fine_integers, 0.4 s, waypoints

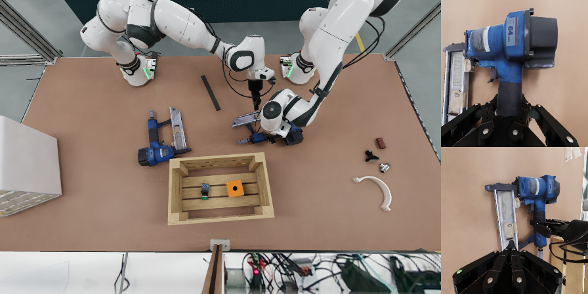R 284 216 85, 46 15 -87, 87 12 48, 1. L 429 289 23, -11 22 -97, 97 25 -5, 55. Camera 824 27 937, -34 -2 -94, 0 100 -2
28374,21637,8492,18264,21361,6274,80,42862,28896,2252,-17897,-23001,-1560,5498

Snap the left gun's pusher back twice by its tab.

29311,23972,7104,17533,21799,6707,38,43176,28617,2155,-18193,-22838,-1439,1429
